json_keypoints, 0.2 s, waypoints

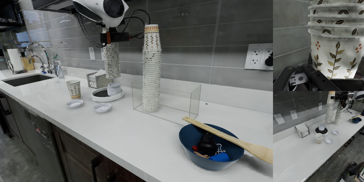R 736 56 442, 65 75 -7, -75 66 0, 73. Camera 130 -571 358, 75 57 -34, 59 -80 -5
{"arm": {"points": [657.0, -34.3, 450.8, 770.5, 25.7, 442.6, 700.5, 86.5, 442.3]}}

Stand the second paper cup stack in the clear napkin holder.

{"arm": {"points": [627.5, -67.3, 462.9, 728.6, 4.6, 456.5, 679.2, 45.5, 456.2]}}
